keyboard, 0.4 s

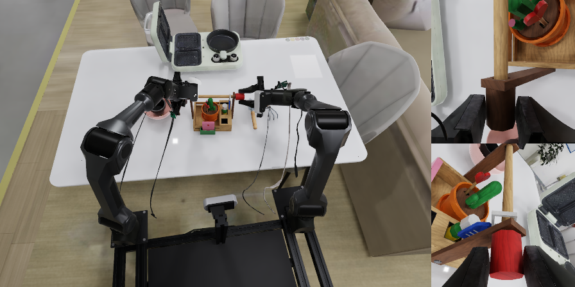R 100 738 635, -87 35 34, -4 -76 65, 26. L -127 730 631, 21 81 54, -5 56 -83, 24. Camera 885, -1 87 50, 100 1 0

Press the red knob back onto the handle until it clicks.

R> a2 r1 s2 z13 L> d1 f1 z14
